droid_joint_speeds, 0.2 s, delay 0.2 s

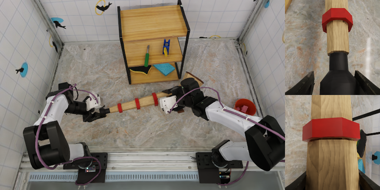R joints 33 74 35 0 -16 -76, 276 -72 123, 48 63 -61, 68 17 71, 54. L joints 12 75 43 -59 48 91, 209 224 115, 16 -73 -66, -97 -23 2, 51. Camera -179 5 951, 49 3 -87, 0 -100 -4

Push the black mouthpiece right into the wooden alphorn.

[0.00, 0.01, 0.04, -0.05, -0.01, -0.03, 0.57, -0.01, -0.04, 0.00, 0.02, -0.03, -0.06, 0.27]
